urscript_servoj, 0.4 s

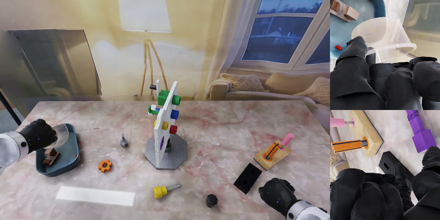R joints -65 -1 6 -114 -87 27 7, 320 -393 73, 12 -37 -92, -95 -31 0, 33, tips -18 -129 181, -15 -174 184, -18 -134 104, -4 -136 98, 14 -135 95. L joints 66 0 -38 -112 74 -1 -11, 444 410 195, 9 24 -97, 96 -29 1, 0, tips 23 148 186, 17 159 175, 1 131 108, 14 131 99, 30 132 94. Camera 91 -13 720, 71 0 -71, 1 -100 0
servoj([-1.1418, -0.0182, 0.1005, -1.9860, -1.5198, 0.4643, 0.1303]) # right
rq_move(169) # right
set_thumb([-0.018, -0.129, 0.181]) # right
set_index([-0.015, -0.174, 0.184]) # right
set_middle([-0.018, -0.134, 0.104]) # right
set_ring([-0.004, -0.136, 0.098]) # right
set_little([0.014, -0.135, 0.095]) # right
servoj([1.1600, -0.0020, -0.6623, -1.9547, 1.2878, -0.0103, -0.1833]) # left
rq_move(254) # left
set_thumb([0.023, 0.148, 0.186]) # left
set_index([0.017, 0.159, 0.175]) # left
set_middle([0.001, 0.131, 0.108]) # left
set_ring([0.014, 0.131, 0.099]) # left
set_little([0.030, 0.132, 0.094]) # left

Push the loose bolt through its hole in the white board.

rq_move(163) # right
servoj([1.5647, -0.2469, -1.0712, -1.8765, 1.3243, -0.1423, 0.0582]) # left
rq_move(255) # left
set_thumb([0.022, 0.148, 0.186]) # left
set_index([0.017, 0.160, 0.175]) # left
